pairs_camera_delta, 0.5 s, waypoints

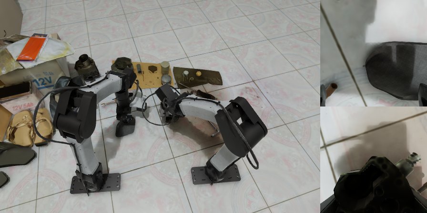R 54 19 908, -2 8 100, 100 2 2, 63. L -161 30 913, -1 55 84, 4 84 -55, 95. Camera 835, -1 -54 -84

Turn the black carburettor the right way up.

R: position x=+9 y=-1 z=+2 rotation rx=+1.4 ry=+2.8 rz=-0.3 grip=-41 | L: position x=+0 y=+1 z=+1 rotation rx=-0.2 ry=+0.0 rz=+0.0 grip=+1
